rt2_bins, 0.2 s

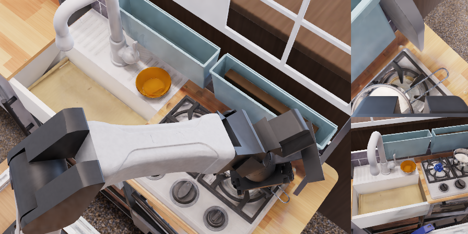R 345 -201 62, 33 -19 -92, -71 -69 -11, 5. Camera 53 -268 839, 36 28 -89, 62 -79 0

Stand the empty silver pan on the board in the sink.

0 127 129 128 128 129 128 255
